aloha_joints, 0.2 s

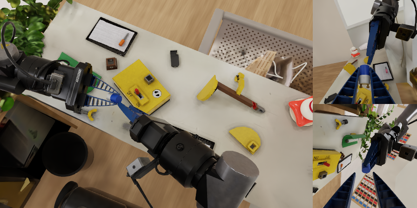R joints -83 -94 94 -135 143 7 19, 348 -40 222, 35 86 -37, -23 47 85, 36. L joints -44 64 -53 -101 -7 -44 38, 360 5 210, 6 -100 1, -96 -6 -28, 21. Camera 228 -157 758, 27 10 -96, 35 -94 0
[-0.763, 1.120, -0.926, -1.756, -0.121, -0.766, 0.660, 0.21, -1.447, -1.643, 1.641, -2.350, 2.495, 0.124, 0.340, 0.36]

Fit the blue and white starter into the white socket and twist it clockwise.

[-0.763, 1.121, -0.926, -1.757, -0.121, -0.766, 0.659, 0.00, -1.558, -1.629, 1.710, -2.359, 2.544, 0.092, 0.371, 0.35]
